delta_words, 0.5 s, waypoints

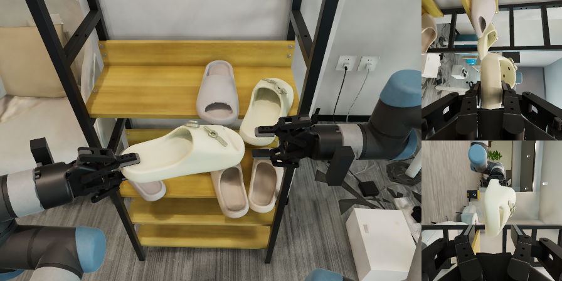R 97 479 447, -100 0 -1, 0 -100 1, 56. L -158 467 379, 91 11 40, 11 -99 4, 28. Camera 1401, -1 72 69, 100 1 0

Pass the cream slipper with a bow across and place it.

R left 26 down 4 near 8 tipaway 0 open 1 L left 1 down 1 near 1 cw 1 tipleft 1 close 28
